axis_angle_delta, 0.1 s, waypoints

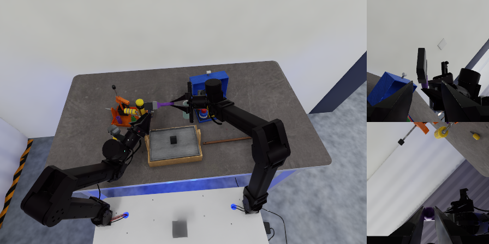R 388 -7 246, 15 97 -17, -73 0 -68, 13. L 321 95 261, 76 -58 28, -60 -47 65, 33. Camera -127 -16 881, 55 -4 -83, -8 -100 -1

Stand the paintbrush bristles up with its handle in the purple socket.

right position: -0.2 0.1 0.4; rotation: 0.50 -0.63 0.60 0.6; gripper: 0.0
left position: 0.0 -0.1 0.0; rotation: 0.35 -0.71 -0.61 0.5; gripper: 3.4
